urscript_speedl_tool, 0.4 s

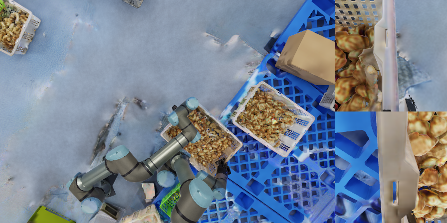R 425 1447 -547, 35 88 33, -72 2 70, 16. L 85 1481 -223, -24 90 -36, -72 8 69, 16. Camera 1749, 1 99 -13, 100 -1 0

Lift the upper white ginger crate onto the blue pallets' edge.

speedl(in_tool([-0.001, -0.001, 0.000, 0.00, 0.00, 0.00]), a=5) # right
rq_move(255) # right
speedl(in_tool([-0.004, 0.001, 0.009, 0.02, -0.02, 0.01]), a=5) # left
rq_move(254) # left
